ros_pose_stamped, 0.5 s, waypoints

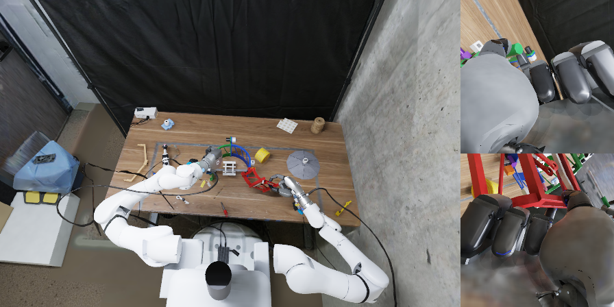R 408 -199 208, 17 79 -59, -99 15 -7, 15, tips -69 -150 228, -67 -173 228, -31 -138 134, -12 -143 127, 7 -146 125. L 498 125 306, 74 45 -50, 52 -85 1, 11, tips -48 160 217, -49 181 218, -18 147 127, 0 153 117, 17 159 112. Camera -125 -11 1378, 51 2 -86, 5 -100 1
right_pose: {position: {x: 0.4077, y: -0.1985, z: 0.2080}, orientation: {x: -0.592, y: 0.666, z: 0.270, w: 0.365}}
right_gripper: {position: 0.0150}
right_thumb: {thumb_x: -0.0686, thumb_y: -0.1505, thumb_z: 0.2278}
right_index: {index_x: -0.0667, index_y: -0.1730, index_z: 0.2282}
right_middle: {middle_x: -0.0306, middle_y: -0.1376, middle_z: 0.1344}
right_ring: {ring_x: -0.0122, ring_y: -0.1426, ring_z: 0.1270}
right_little: {little_x: 0.0066, little_y: -0.1460, little_z: 0.1254}
left_pose: {position: {x: 0.4978, y: 0.1250, z: 0.3056}, orientation: {x: -0.833, y: -0.237, z: -0.482, w: 0.133}}
left_gripper: {position: 0.0114}
left_thumb: {thumb_x: -0.0480, thumb_y: 0.1597, thumb_z: 0.2166}
left_index: {index_x: -0.0489, index_y: 0.1806, index_z: 0.2181}
left_middle: {middle_x: -0.0178, middle_y: 0.1470, middle_z: 0.1266}
left_ring: {ring_x: -0.0004, ring_y: 0.1529, ring_z: 0.1171}
left_little: {little_x: 0.0172, little_y: 0.1589, little_z: 0.1121}

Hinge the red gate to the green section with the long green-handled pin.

right_pose: {position: {x: 0.4118, y: -0.1447, z: 0.2039}, orientation: {x: -0.743, y: 0.630, z: 0.094, w: 0.203}}
right_gripper: {position: 0.0000}
right_thumb: {thumb_x: -0.0687, thumb_y: -0.1503, thumb_z: 0.2278}
right_little: {little_x: 0.0066, little_y: -0.1462, little_z: 0.1253}
left_pose: {position: {x: 0.4974, y: 0.1248, z: 0.3046}, orientation: {x: -0.834, y: -0.236, z: -0.482, w: 0.133}}
left_gripper: {position: 0.0000}
left_ring: {ring_x: -0.0004, ring_y: 0.1529, ring_z: 0.1173}
